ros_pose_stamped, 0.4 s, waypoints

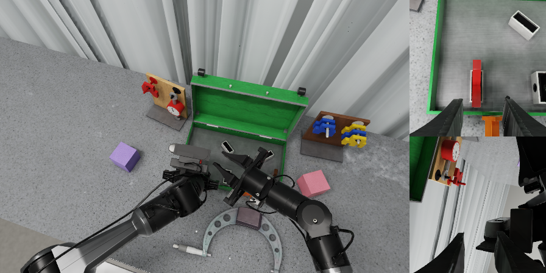R 388 37 227, 40 86 -31, -91 33 -26, 26. L 383 105 103, 56 0 -83, 7 -100 5, 37. Camera 156 12 807, 43 13 -89, 29 -96 0
right_pose: {position: {x: 0.3876, y: 0.0370, z: 0.2268}, orientation: {x: -0.524, y: 0.616, z: 0.244, w: 0.535}}
right_gripper: {position: 0.0259}
left_pose: {position: {x: 0.3826, y: 0.1053, z: 0.1026}, orientation: {x: 0.955, y: 0.039, z: 0.294, w: 0.012}}
left_gripper: {position: 0.0367}

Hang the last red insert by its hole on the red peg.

right_pose: {position: {x: 0.3877, y: 0.0369, z: 0.2269}, orientation: {x: -0.523, y: 0.617, z: 0.244, w: 0.535}}
right_gripper: {position: 0.0263}
left_pose: {position: {x: 0.3905, y: 0.1078, z: 0.0905}, orientation: {x: 0.954, y: 0.025, z: 0.299, w: -0.005}}
left_gripper: {position: 0.0368}
